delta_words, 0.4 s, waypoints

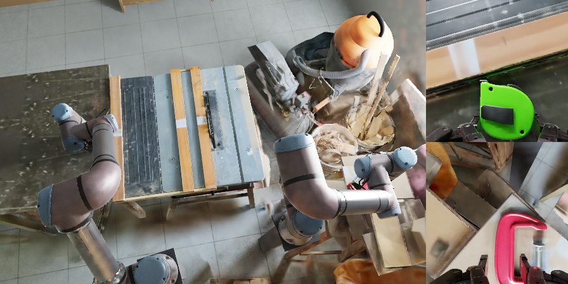R 670 1398 352, 2 100 -7, -67 6 74, 43. L -560 1497 592, 14 99 -2, -14 0 -99, 64. Camera 1512, 0 93 37, 100 0 0

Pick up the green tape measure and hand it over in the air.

R left 24 up 106 away 24 tipaway 3 ccw 6 tipleft 1 open 3 L right 4 up 90 away 1 tipaway 0 close 40
